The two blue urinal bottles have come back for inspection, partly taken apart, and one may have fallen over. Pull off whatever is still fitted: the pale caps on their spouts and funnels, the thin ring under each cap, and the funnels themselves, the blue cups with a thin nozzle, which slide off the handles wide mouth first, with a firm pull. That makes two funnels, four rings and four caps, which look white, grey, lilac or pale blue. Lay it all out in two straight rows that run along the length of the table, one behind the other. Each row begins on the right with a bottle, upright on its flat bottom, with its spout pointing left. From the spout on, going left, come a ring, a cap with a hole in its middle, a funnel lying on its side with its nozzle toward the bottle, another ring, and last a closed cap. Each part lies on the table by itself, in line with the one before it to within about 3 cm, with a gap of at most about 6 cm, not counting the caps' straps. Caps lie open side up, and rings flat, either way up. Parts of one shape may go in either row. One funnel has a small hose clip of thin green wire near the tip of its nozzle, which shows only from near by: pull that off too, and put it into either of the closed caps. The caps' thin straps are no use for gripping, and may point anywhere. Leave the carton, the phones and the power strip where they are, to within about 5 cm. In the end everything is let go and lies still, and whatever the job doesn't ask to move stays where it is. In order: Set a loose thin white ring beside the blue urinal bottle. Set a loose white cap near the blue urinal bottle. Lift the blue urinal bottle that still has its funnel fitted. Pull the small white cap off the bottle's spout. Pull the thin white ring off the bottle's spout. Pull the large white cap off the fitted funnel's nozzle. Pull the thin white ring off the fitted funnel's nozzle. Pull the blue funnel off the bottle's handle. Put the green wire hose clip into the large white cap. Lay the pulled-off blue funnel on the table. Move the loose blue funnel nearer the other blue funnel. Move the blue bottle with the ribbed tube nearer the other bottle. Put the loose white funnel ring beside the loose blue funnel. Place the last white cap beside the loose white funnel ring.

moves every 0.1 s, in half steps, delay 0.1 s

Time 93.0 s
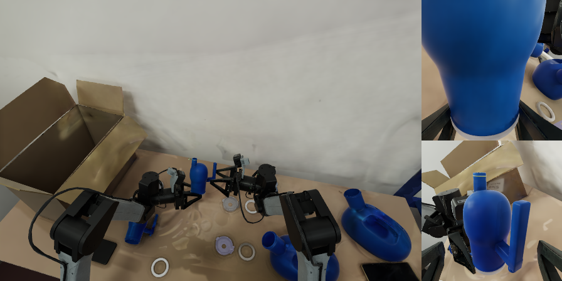C546 R501673369403500525521550584092 L488691362595519524530456415056

R437494509502472506500
R446492502498480504500
R454492500496488502500
R466494499494496502500
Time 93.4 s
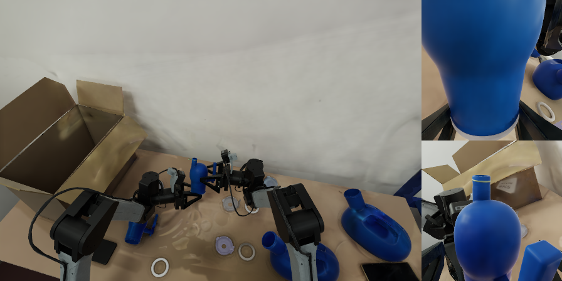C546 R490672371401496512509547588092 L488691362595519524530456416056

R474500502492498499500
R488508505490500499485
R497510508490502499485
R501508508490504499491
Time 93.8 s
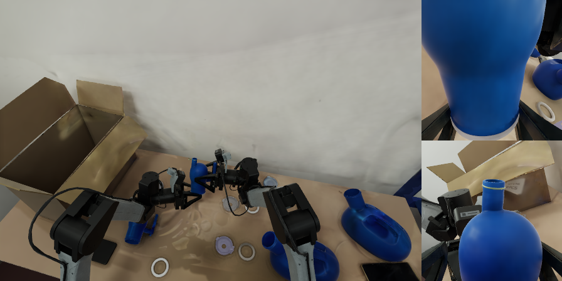C546 R486672370401496510507546589078 L488691362595519524530456416056

R502508506490504499500
R502506506490502499500
R502506506490502499500
R502506504492502499500
R502504504494502500500
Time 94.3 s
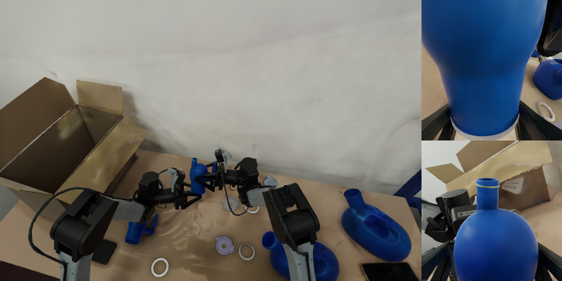C546 R486672370401496510507548587078 L488691362595519524530456415056

R502502504496502500460
R502502504498502500460
R502500502500500500460
R500500498500500500460
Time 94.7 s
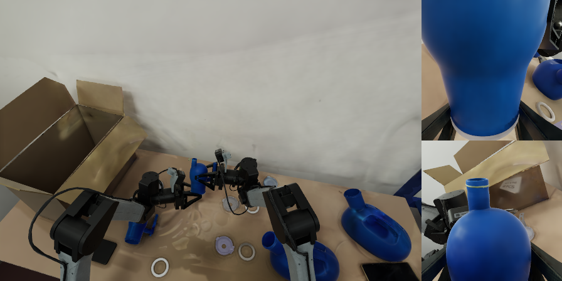C546 R486672371401497511508550586066 L488691362595519524530456415056

R500500498500500500460
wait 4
R502486506
R503470514
R504458520
R502446522
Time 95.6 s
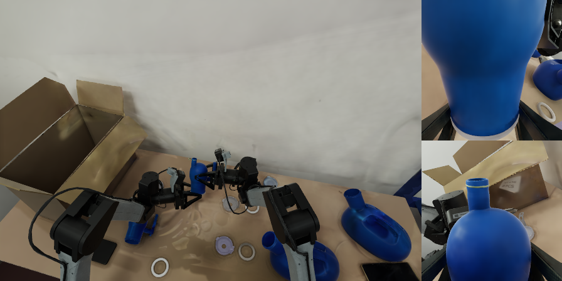C546 R486672372401497511508552585066 L488691362595519525531457415056

R505450518506498500490 L502504494
R505454512508500501490 L501508492
R507460509510500503490 L501512492494502502490
R506466502510500503490 L501510492
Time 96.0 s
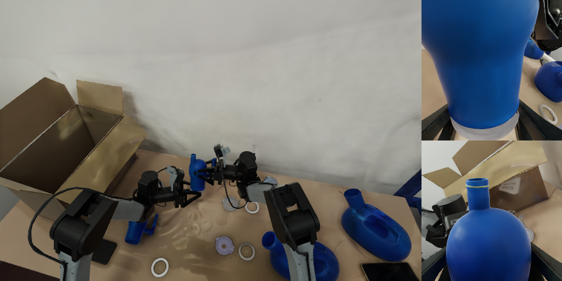C546 R486670374401499510508554584066 L487690363595518526531457415056

R506466502510500503490 L501508492
R508466503510500503490 L501508492
R506466502510500503490 L501506492
R506470500508500503490 L500504494
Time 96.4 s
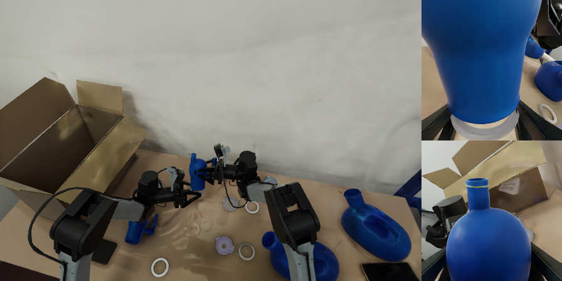C546 R486669375401498511508553584066 L487690363595519525531457415056

R502472498508500503490 L500504494
R500478496506500500490 L500502496
R500488498
R498496498
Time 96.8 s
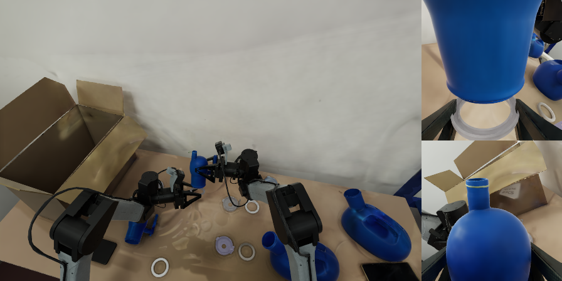C546 R487666375401497511508551586066 L487691362595519525531456416056

R498504500
R498508500
R498508500
R498508500
